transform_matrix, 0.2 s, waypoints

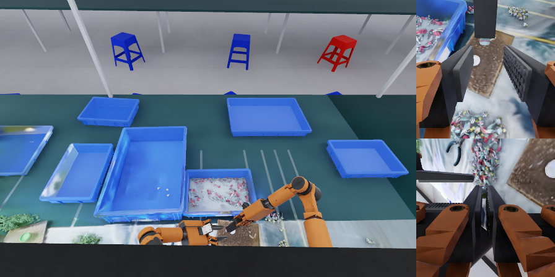R 315 -105 151, -20 63 -75, 22 -71 -66, 4. L 299 -67 144, 23 -71 -67, -95 -31 0, 32. Base. Camera 52 -2 971, 67 -1 -74, 1 -100 2
right matrix: 0.955 0.225 -0.196 0.315 0.298 -0.714 0.634 -0.105 0.003 -0.663 -0.748 0.151; gripper: 0.004
left matrix: 0.212 -0.950 0.231 0.299 -0.633 -0.314 -0.708 -0.067 0.745 0.004 -0.667 0.144; gripper: 0.032
base: 0.000 0.000 0.000

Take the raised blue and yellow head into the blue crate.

right matrix: 0.955 0.224 -0.196 0.313 0.298 -0.714 0.633 -0.100 0.002 -0.663 -0.749 0.153; gripper: 0.000
left gripper: 0.031
